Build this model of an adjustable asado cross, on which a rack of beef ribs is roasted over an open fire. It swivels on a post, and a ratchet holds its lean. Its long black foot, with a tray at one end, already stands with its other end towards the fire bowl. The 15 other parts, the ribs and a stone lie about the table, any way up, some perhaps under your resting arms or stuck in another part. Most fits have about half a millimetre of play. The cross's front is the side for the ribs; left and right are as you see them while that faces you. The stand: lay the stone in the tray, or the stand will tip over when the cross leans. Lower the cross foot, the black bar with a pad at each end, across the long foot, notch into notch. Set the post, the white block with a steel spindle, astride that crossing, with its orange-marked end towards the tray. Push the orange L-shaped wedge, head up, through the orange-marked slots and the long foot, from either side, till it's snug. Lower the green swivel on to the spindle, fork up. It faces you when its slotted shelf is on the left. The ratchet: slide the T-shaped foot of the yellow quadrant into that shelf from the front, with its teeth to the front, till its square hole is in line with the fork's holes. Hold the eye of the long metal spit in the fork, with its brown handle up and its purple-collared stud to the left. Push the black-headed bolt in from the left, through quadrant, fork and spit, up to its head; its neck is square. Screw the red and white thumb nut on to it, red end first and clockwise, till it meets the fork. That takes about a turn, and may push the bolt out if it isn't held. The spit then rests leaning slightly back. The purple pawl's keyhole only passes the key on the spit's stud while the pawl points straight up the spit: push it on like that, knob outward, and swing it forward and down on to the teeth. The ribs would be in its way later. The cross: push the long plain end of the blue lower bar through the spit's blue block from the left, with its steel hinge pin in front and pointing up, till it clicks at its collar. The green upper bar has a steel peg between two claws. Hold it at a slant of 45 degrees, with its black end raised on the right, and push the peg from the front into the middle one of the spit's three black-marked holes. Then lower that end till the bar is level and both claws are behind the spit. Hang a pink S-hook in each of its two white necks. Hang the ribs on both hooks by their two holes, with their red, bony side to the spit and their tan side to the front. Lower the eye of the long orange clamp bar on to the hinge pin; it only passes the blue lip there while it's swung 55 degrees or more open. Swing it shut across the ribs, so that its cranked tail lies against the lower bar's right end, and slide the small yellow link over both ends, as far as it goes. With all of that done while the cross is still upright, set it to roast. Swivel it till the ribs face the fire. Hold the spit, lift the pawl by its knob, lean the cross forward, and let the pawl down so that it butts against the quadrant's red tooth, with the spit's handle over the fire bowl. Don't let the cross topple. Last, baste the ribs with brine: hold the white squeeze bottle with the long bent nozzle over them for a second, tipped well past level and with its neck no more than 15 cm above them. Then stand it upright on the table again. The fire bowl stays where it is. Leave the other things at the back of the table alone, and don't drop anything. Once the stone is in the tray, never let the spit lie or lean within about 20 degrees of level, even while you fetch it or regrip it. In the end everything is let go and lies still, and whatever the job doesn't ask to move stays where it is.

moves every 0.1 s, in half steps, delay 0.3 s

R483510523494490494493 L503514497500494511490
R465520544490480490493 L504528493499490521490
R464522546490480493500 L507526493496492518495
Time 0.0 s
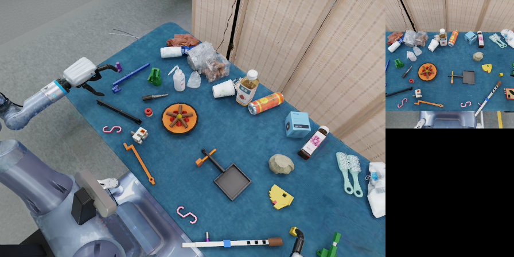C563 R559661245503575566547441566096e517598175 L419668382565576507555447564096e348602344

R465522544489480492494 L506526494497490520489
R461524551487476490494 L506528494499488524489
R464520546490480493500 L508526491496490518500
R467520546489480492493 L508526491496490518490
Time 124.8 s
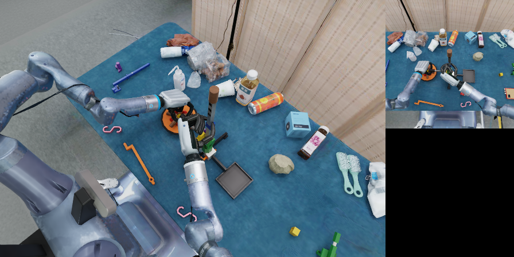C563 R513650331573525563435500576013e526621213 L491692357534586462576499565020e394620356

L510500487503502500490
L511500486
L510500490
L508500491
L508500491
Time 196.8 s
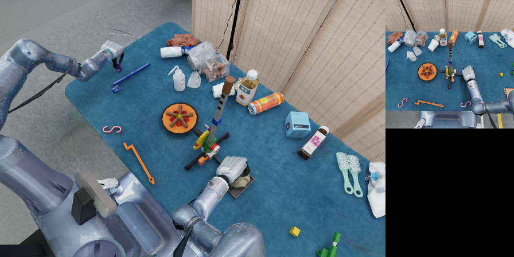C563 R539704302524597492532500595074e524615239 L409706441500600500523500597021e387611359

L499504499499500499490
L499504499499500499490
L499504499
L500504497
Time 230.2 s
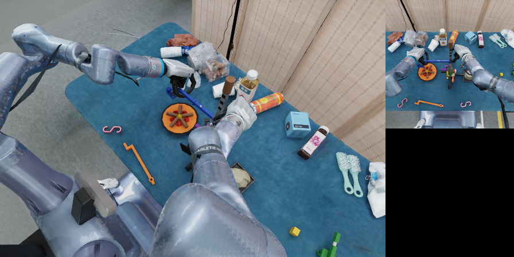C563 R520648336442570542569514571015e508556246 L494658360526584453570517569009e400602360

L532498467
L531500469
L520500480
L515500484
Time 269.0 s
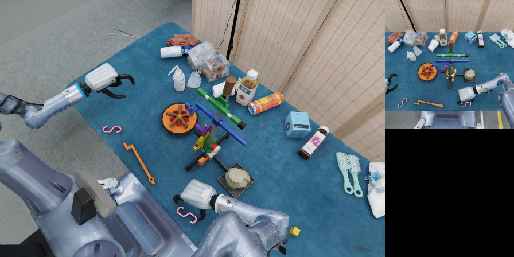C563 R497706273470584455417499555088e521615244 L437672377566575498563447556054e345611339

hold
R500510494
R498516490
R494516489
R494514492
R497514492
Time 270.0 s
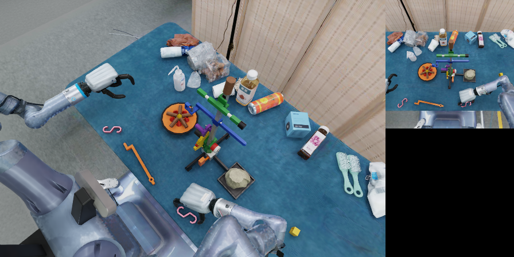C563 R496710271470584455417500555089e521618243 L437672377566575498563447556054e345611339

R493500502500500500460
R494500503500500500460
R500500503500500500460
R500500503500500500460
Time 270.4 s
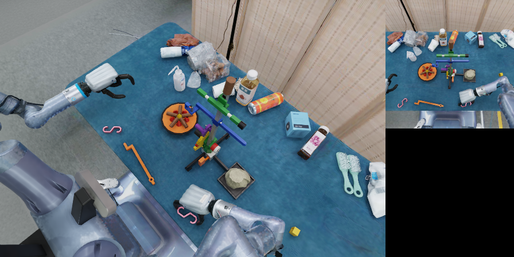C563 R495711270470584454417501555079e521619243 L437672377566575498563447556054e345611339

R499500501500500500460
hold
hold
hold
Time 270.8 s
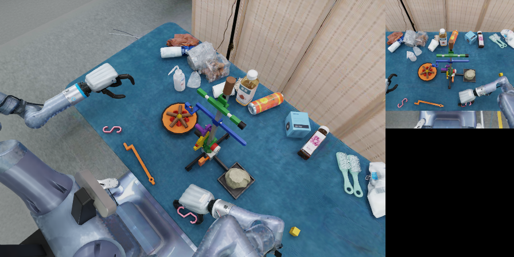C563 R495711270470584454417501556077e521618243 L437672377566575498563447556054e345611339

hold
R503470503501498499490 L486516489500510511511
R503440506 L471534478500522520511
R504448507503498500490 L474528483500518517508
R509454520510488493490 L477526483502518518512
R510446530517480488490 L473532476500524520511
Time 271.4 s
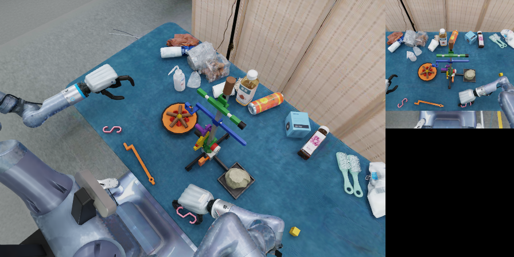C563 R495707270471584454416501555077e521614244 L435674375562578495568450554058e345609340

R509454528513484490490 L477528483500518517507
R510460527514482489490 L476530482502520518511
R512454534520476486490 L470536473500526523511
R515442545522474483490 L461544471500530528515
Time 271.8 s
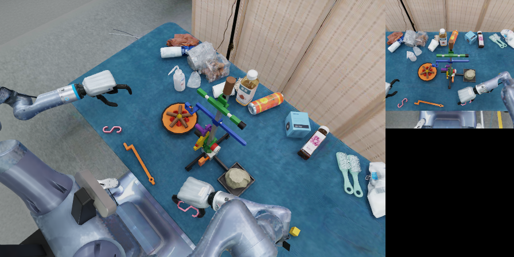C563 R497697274479589459412501547077e522602248 L430680372551585487580459543067e346603342

R512442542522472483490 L463544472500530528512
R513444541522472483490 L464544474502530527514
R513444541522472483490 L463544472500530525511
R513442541522472483490 L463542472500528525507
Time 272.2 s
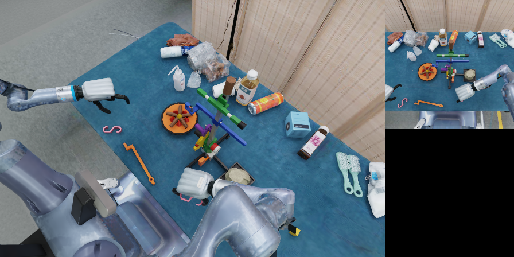C563 R499688282495595469406506532077e520591252 L424688366533592479592473528080e349599346

R513442541521472484490 L463544472500530528500
R512446539521472484490 L471552472499524521500
R512448539522470483490 L480562475500516514500
R510448535522470483490 L490542482499508507500
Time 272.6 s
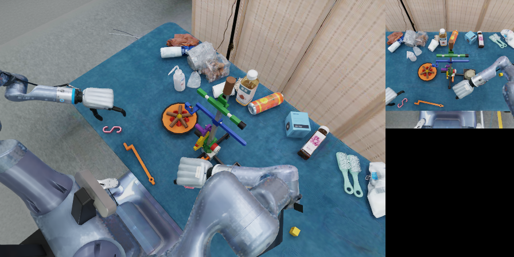C563 R502677290512598486402514515077e516581254 L416697361511596474599491509089e353596349

R512450534522472483490 L498512493
R512454531522474483490
R510456530522472483490
R510460527521472481490
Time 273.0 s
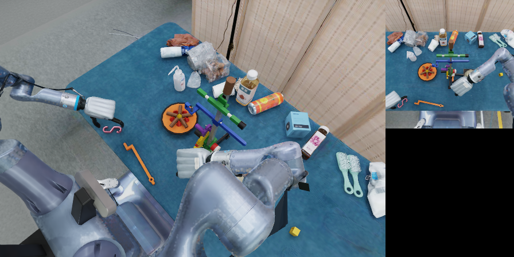C563 R505667298525597506403525497077e512573255 L412706357500596474600500499089e356599351

R512462525521472481490
R512464522521474481490
R512466520520474483490
R509468517521472484490
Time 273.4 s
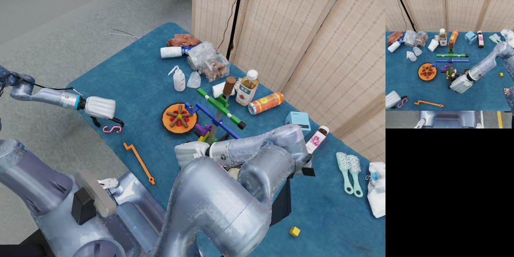C563 R507658304534590527410539484077e509567255 L412706357500597474600500499089e357599351

R509470517522472483490
R510474513521474481490
R510474513521474481490
R511478511521474481490
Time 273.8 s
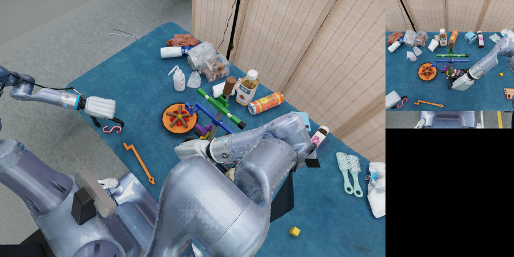C563 R510652309537579548420554474077e507562253 L413705357500596474600500498089e357599351

R510480510521474481490
R510482507521474481490
R510480507522474483490
R509482506522476483490
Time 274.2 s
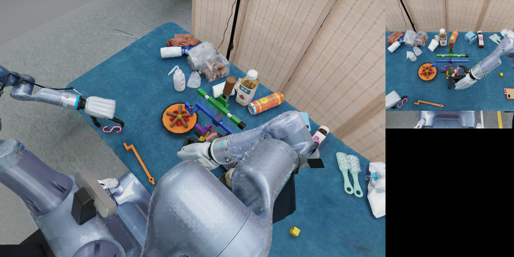C563 R512647311535565567434568469077e506557250 L413705357500596474600500498089e357599351

R510484504520476483490
R511486503520474483490
R511486503521474481490
R510488501521476481490
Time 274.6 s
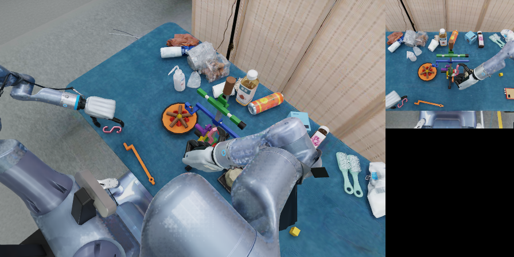C563 R513643313528548583450581469077e506553245 L413705357500596474600500498089e357599351

R510486504522476483490
R513486504521476484490
R514486503520476483490e498496493
R511486503521476481490e497496494
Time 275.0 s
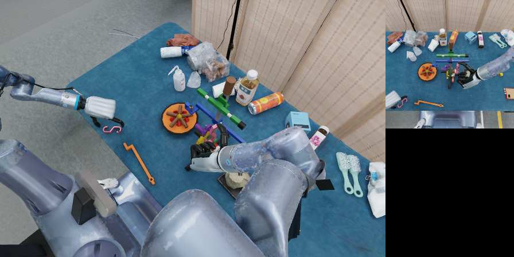C563 R515640314515531594468591475077e506551241 L413705357500596474600500499089e357599351

R510486504521476481490
R510486504521476484490
R514488503521476484490
R516492504514484489490
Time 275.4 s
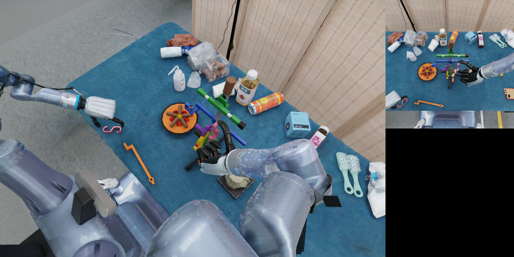C563 R516637315499515599485598485077e507551239 L413705357500596474600500499089e357599351

R517496508508492494490
R511498508507494496490
R509502508504494496490e500508514
R510500510504494496490e500508517
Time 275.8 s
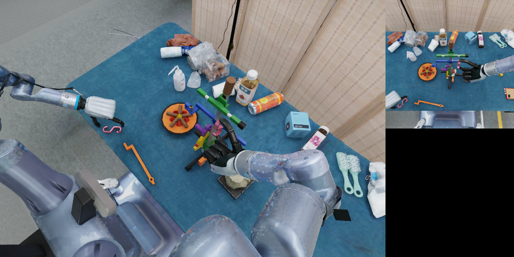C563 R519635317485503599496600496077e510552236 L413705357500596474600500499089e357599351

R506500506
hold
R500504497
R499502499
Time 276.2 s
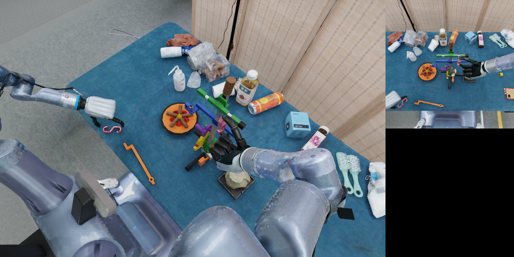C563 R521634319481500598500600500077e510553238 L413705357500596474600500499089e357599351

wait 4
R509500508
R517498517500500503490
R520500522
R514502517
R511502514
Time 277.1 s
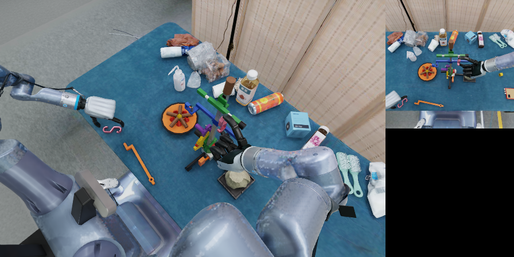C563 R522634319481500598499600500077e511555239 L413705357500596474600500499089e357599351

R509502511
R504508507
R501512504
R503514503
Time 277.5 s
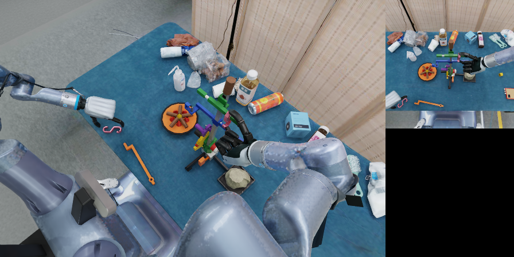C563 R525634323481500598498600500077e513558242 L413705357500596474600500499089e357599351

R501512504
R501506501
hold
hold
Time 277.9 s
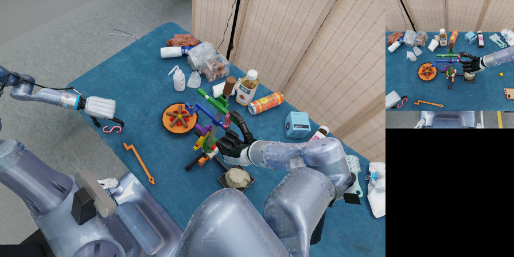C563 R526637323480500598498600500077e514560243 L413705357500596474600500499089e357599351

hold
R497502503
R499504504501500499490
R499506504
R499508501
R500504500
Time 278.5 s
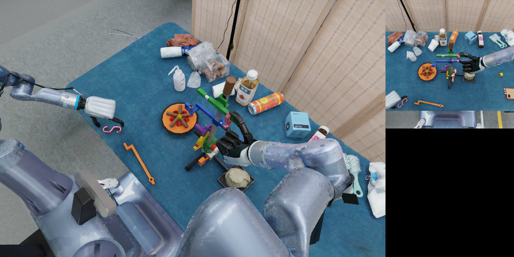C563 R526637324481500598498600500077e514561243 L413705357500596474600500499089e357599351

R500502500
hold
hold
L499512496
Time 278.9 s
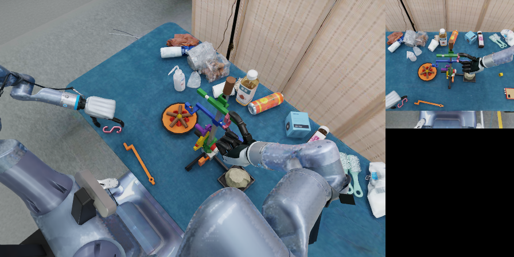C563 R526638324481499598499600500077e514561243 L413705357500596474600500499089e357599351

L497520494
L496518493
L497514494
L497514494
L497516494
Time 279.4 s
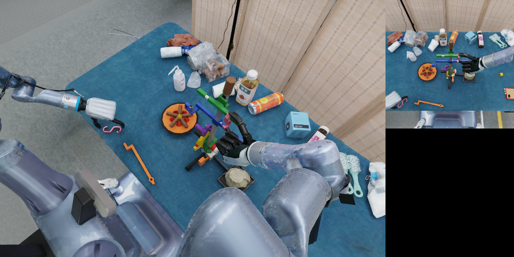C563 R526638324481499598499600500077e514561243 L412707356500596474600500499089e357601351

L497516494
L501510496500500500486
L504504496500500500486
L503502497500500500460
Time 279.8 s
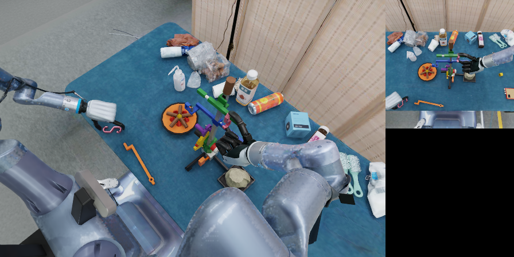C563 R526638324481499598499600500077e514561243 L412710356500596474600500499089e357604351

L503500500500500500460
L501500501500500500460
L501500501500500500460
L501500501501500501460
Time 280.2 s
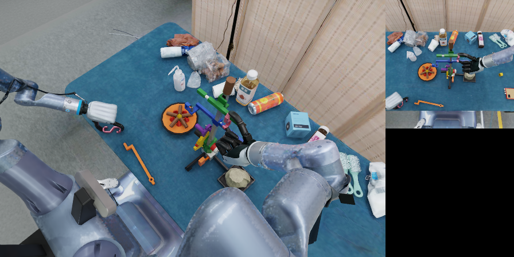C563 R526638324481499598499600500077e514561243 L413711355500596474600500499077e357604351

hold
hold
hold
hold
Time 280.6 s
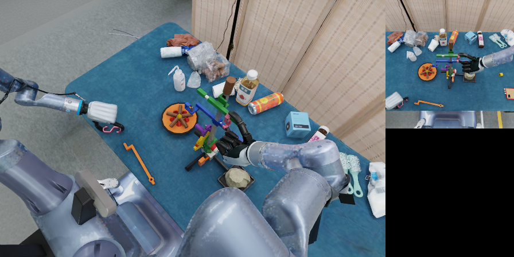C563 R526638324481499598499600500077e514561243 L413711355500597474600500499077e357604351

R500500500500500500515 L503470500
R500500500500500500515 L507442498
R501498496500500500523 L534446497499500496490
R501496493500500500514 L556466491496502496490
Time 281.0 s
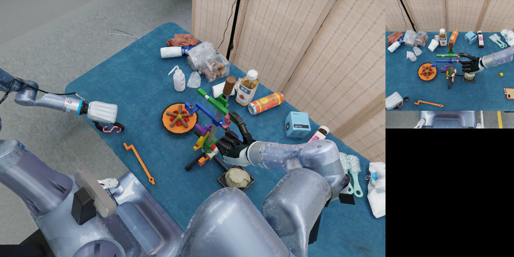C563 R526638324481499598499600500077e514561243 L413710355499596474600500499077e357603351

R501494490500500500509 L565474485496504496490
R501498473500500500505 L566478486
R501500456 L568484485497502497490
R505502446 L569484484496504496490
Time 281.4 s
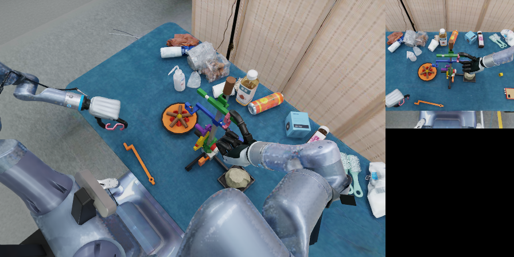C563 R526638324481499598499600501088e514560243 L421701353501596472600498498077e358596352

R505500466 L542492488
R488500461497506497500 L545490488497502497490
R470500448496510496500 L556490485494502497490
R460498438496510496500 L575482481494504494490
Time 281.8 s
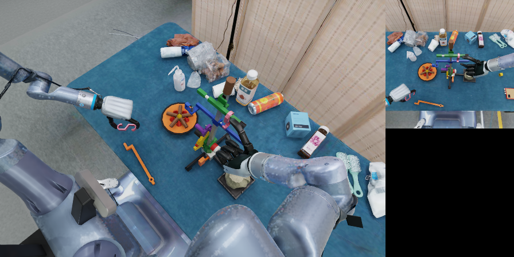C563 R526638316480499598499600501088e513557238 L433697351503595470600496496077e363595355

R480496463499506496500 L544490487
R474506472499506496489 L544490487497502497490
R461518468496510496488 L556490485497502497490
R446522458493510496495 L575482481496504496490
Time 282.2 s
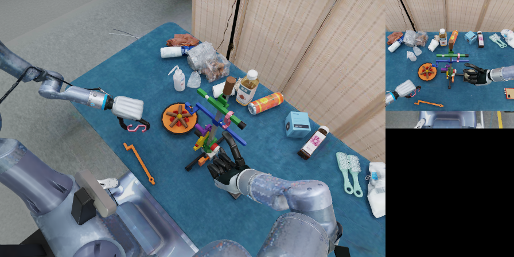C563 R520638307486502599500600498088e509549230 L444695349505594468600493494077e367596357

R473510476497506494500 L544490487
R476524499499504496490 L544492487497502497490
R468542513499508496490 L556490485497502497490
R448556513497508497500 L575482481494504494490
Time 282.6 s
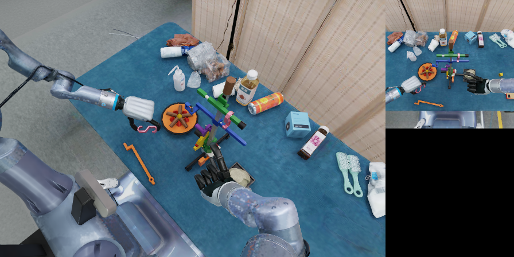C563 R512641301492506599503600495084e505544226 L455693346506594466599491493077e372597358

R470534507497506497500 L545490488
R479534513497504497494 L542492488499504499490
R475546526499506496493 L555490487497502497490
R461558529496506499500 L575482481494504494490
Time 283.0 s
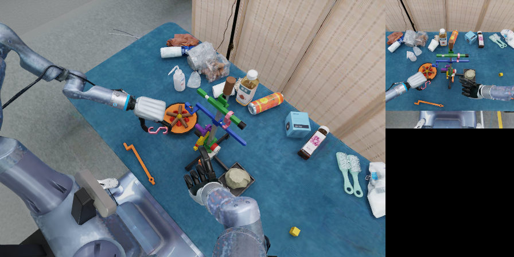C563 R506649302497507600505600493073e505545230 L466690344508593463599489492077e378599360

R476538516 L544492487
R479538519499502499489 L514498494
R476548530499504496489
R468558533497506497500
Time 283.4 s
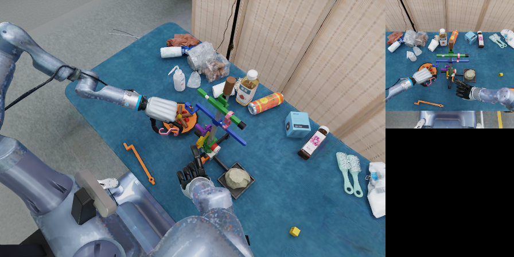C563 R500657307500508600507599492067e507550237 L477688341509591461599486490077e384600360

R469558534497506497489
R469558534497506497488
R468558536497506497495
R467558537497504497490
